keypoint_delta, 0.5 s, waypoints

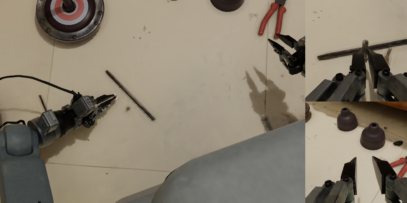R 307 998 330, -47 57 67, 82 0 57, 24. L -111 1139 207, 73 49 48, 54 1 -84, 7. Camera 1191, 0 99 17, 100 0 0

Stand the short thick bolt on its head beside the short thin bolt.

R500500500496499498503499502 L498525499501479517507479505
